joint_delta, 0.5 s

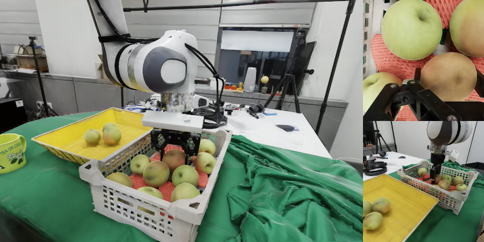R joints -10 26 -2 -134 4 160 -29, 503 -104 62, 0 0 -100, -25 97 0, 69. Camera 93 -297 357, 86 38 -34, 42 -91 5

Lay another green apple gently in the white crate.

R501498501497500500501511
